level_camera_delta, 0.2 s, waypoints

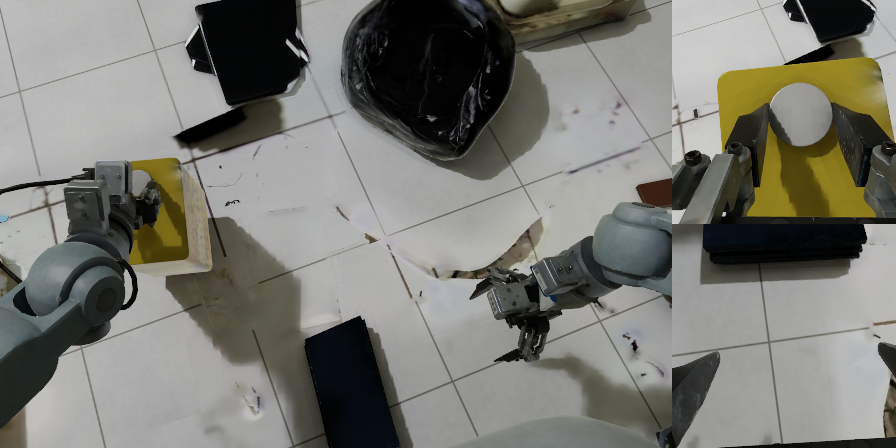R 227 1001 265, -46 88 -13, -29 -1 96, 101. L -290 863 448, -5 65 76, 100 4 3, 40. Camera 1195, 0 91 41, 100 0 0

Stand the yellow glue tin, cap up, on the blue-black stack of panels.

R500500500500500500501 L512495489501507499460
